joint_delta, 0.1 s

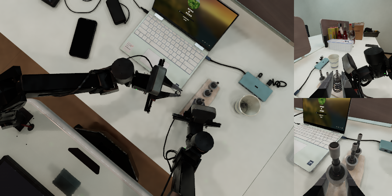R joints 6 115 45 51 -21 -7, 482 -207 60, 85 42 -32, 44 -90 -1, 26. L joints -37 123 82 40 32 2, 434 -122 206, 37 -93 -1, -93 -37 -1, 14. Camera 294 -110 889, 10 7 -99, 62 -78 0

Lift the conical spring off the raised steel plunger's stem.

R494520514501493497474 L494512518500496495486
